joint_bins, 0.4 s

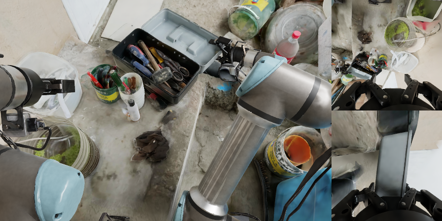R joints 59 -37 95 -163 -24 17, 771 -226 162, 56 73 -39, 24 31 92, 88. L joints 72 -127 112 -103 -82 -16, 371 270 569, 48 0 -88, -1 100 0, 88. Camera 75 13 1112, 39 -3 -92, -3 -100 2

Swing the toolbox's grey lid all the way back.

122 120 134 144 129 113 255 128 128 128 128 128 128 255
